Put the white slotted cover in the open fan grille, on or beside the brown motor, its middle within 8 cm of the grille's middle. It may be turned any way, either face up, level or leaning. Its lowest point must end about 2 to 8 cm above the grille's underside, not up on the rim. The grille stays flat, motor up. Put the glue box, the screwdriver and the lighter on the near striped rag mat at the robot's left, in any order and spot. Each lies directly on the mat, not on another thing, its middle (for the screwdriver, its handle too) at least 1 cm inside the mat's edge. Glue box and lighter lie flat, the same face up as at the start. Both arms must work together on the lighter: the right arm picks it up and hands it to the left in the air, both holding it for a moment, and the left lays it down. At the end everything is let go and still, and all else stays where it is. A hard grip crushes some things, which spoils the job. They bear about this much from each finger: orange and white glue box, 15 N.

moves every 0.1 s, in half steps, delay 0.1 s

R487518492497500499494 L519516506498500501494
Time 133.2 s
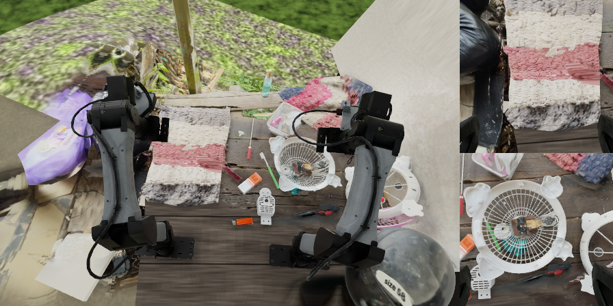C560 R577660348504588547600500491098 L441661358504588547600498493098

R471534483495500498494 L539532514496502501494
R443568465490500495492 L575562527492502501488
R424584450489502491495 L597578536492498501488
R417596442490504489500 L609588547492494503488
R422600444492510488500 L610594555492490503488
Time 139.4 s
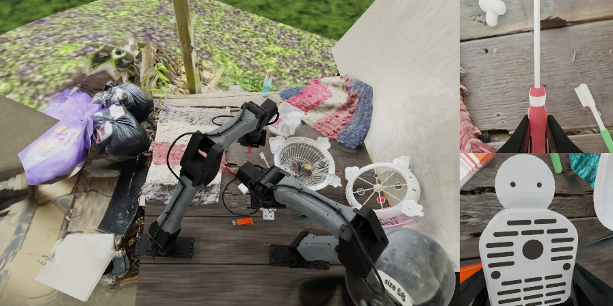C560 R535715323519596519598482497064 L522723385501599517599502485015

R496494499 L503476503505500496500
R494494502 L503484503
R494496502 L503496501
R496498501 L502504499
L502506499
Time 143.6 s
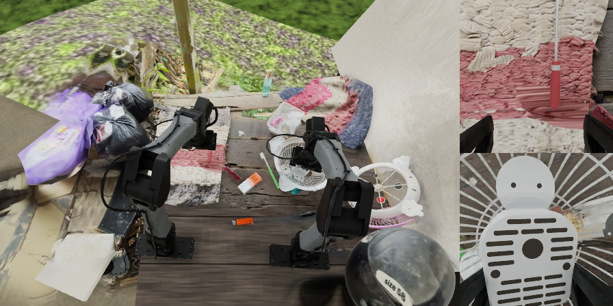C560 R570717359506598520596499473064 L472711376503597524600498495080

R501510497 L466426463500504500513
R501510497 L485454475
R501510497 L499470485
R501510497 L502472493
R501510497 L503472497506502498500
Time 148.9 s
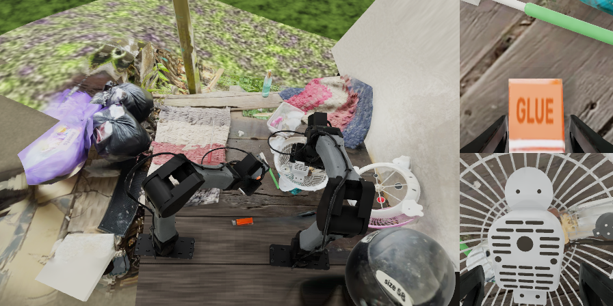C560 R570710361506598520596500473077 L524737351539586533564500423050

R519328445522482497500 L501498502499498498495
R519336432521478495521 L499500503500498500495
R519340432521476495521 L498500501500498500495
R511358441520476495511 L498500501500498500495
R507378447516476497500 L498500501500498500495
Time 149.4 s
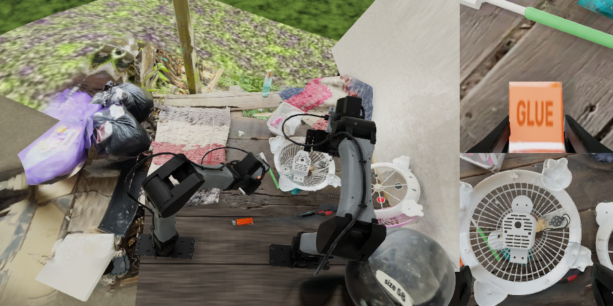C560 R576679356507592537598501479097 L525737352540586533564500423042

R496426459508480497500 L498500501500498500495
R490464470502486499500 L498500501500498500495
R487488479498490501500 L498500501500500500495
R490490484 L498500501500500500495
R492488488 L498500501500500500495
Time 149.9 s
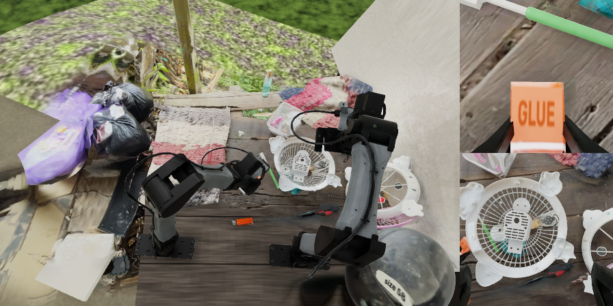C560 R578665350505590543599500488097 L525737352540586533565500424037

R493486492 L498500501500500500508
R494486494 L492468494
R496486495 L485434488
R499488498 L485394486
R500494500 L489364491
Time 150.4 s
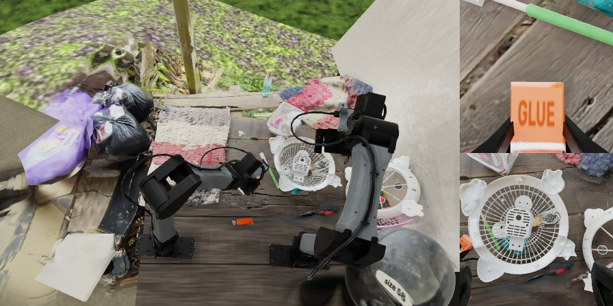C560 R577665349504590543599500489097 L524736351539586533565500424037

L497392499
L497436497
L491482492496500506500
L490496491494500506500
L497490497
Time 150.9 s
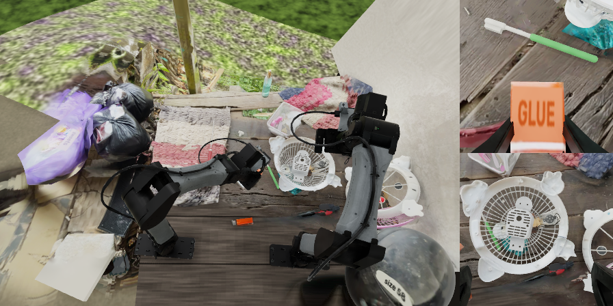C560 R577664349504589545599500489097 L523720350540585534565500424037

L503486501
L506484504
L506484506
L505490502
L502494499
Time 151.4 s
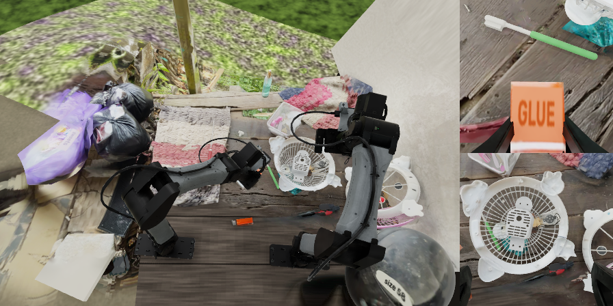C560 R577664349504589545599500489097 L522719350539586533565500424037

hold
L501496502
L503496501
L503496501
L503496501
L501496502
L501496502
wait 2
R485514493497490499495 L470494510
R471526484494480496495 L437492520
R442550467490460489495 L388500532
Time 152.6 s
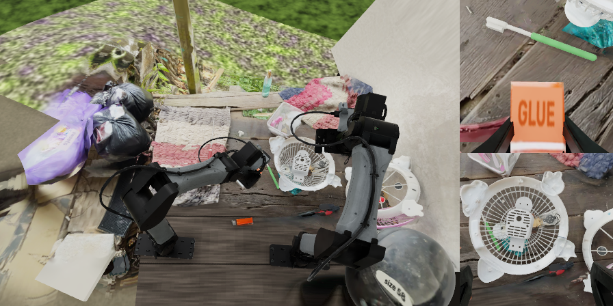C560 R577664349504589545599500490096 L522718350539586533565499424037

R419562454488442483495 L354518531
R412570446487430479495 L341536525496506508500
R417570448485426475495 L346544519494512508500
R422572453487426475495 L353550515494516506500
R422574453485426474495 L357550515493520504500
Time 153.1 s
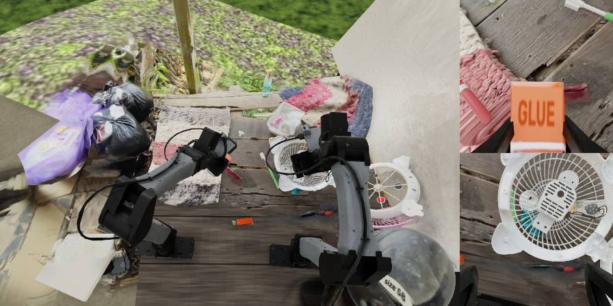C560 R558679339495594533595494532086 L491716363537584539572501431037

R422576451486426473495 L360552512492522503500
R422574451487428475495 L367554512492524501500
R422578451487428475495 L407576500491524499500
R420578451487430475495 L447586493492524496500
R415584449485430475495 L492572488496524495500
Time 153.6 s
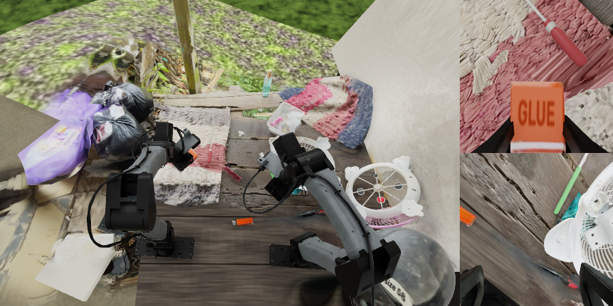C560 R541694329494598520568490572078 L461723370534586539574501432037

R413590450485430475495 L510566486498520494500
R410594448485432475495 L512546485498514494500
R407592450486432477495 L510534486498510494500
R407590452487432479495 L509526484496508493500
R410588453487434481495 L508526480494506494500
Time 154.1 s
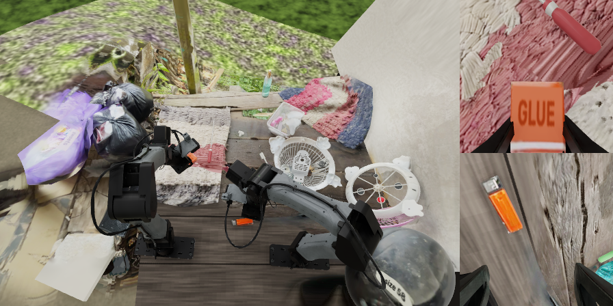C560 R521713317502600506523493597069 L460730370537585537568502426037

R433568464490446484495 L507528477492504494500
R452548472492458488495 L507528477490504495500
R473518488496476495495 L505524479490504495500
R486502496497486499495 L504514488494504496500
R494494500499492498495 L501506491
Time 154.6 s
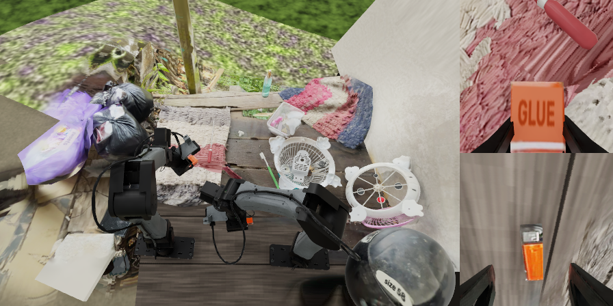C560 R507727310510599502489499599060 L461732369539585535566500425037

R499494498499494496495 L502506493
R501494497499496496495 L502506493
R501494497498496494495 L501504496
R503496497498496494495 L501504496
R507498496498498494495 L501504496
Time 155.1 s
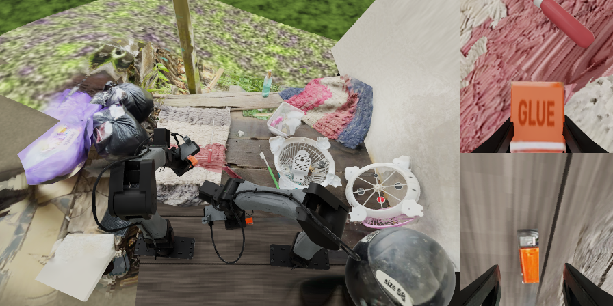C560 R506726310508600503487498599051 L461733369541585534565499424037

R511500494498498494495 L501502496
R509500495 L501502496
R505500496 L501502496
L501502496
L501502496
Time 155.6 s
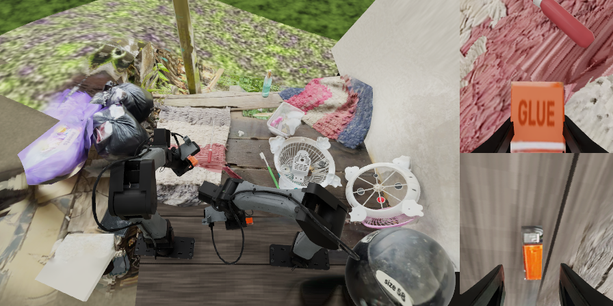C560 R507726309511599502486500599045 L461733369541585534565499424037

hold
hold
R503528501500498500500 L499502498498498501522
R506556500500494500500 L499502498498498501522
R508574499500494500495 L498500501501498502512
R506576500501496502495 L494498506
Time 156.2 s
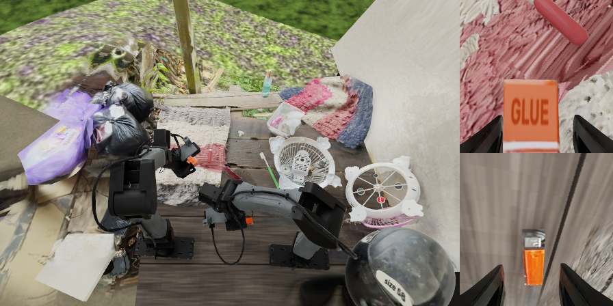C560 R507728309511599501485500599045 L461733367542585532565497424058

R496548506502498506495 L494468506
R488524508503500509495 L494436506
R490510508503500508495 L486388503503492503500
R496508506502500506495 L480348505505488502500
R501506504501500502495 L469330496503478503540
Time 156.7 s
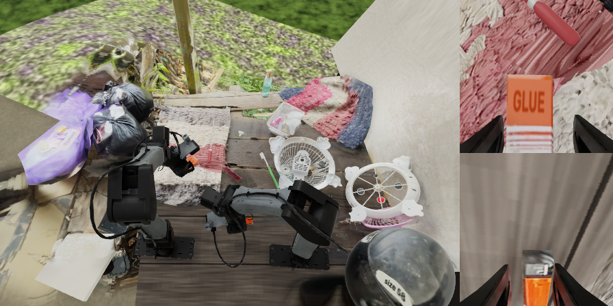C560 R508737309512599501483501598035 L460726367540586532566497425058

R503506503501502502495 L457336479496470501540
R504506501501502502495 L456366464490468501521
R503504501500500500495 L460388459487472500500
R501500502500500500495 L476430466489482499500
R499498503501500502495 L486460477492488501500
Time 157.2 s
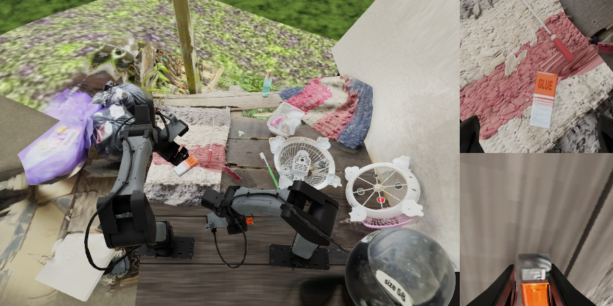C560 R508738309511599501482501598027 L454699366533586539576500435098

R499498503501502502495 L494478487496494501500
R498498501501502502495 L497478497
R498498501500500500495 L496474506507498502500
R500498500502500499495 L497474510509498501500
R500498500502500499495 L498476511509500501500
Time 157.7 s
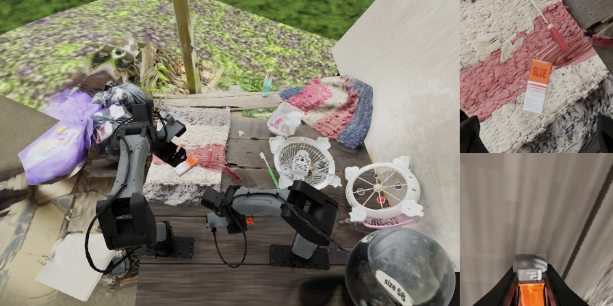C560 R508738309511599501482501598022 L452697362532588534579495439098

R498498501500500500508 L498482507506500500500
R497464499 L499488504
R496430499 L498496501
R494392500 L500498500
R496368499
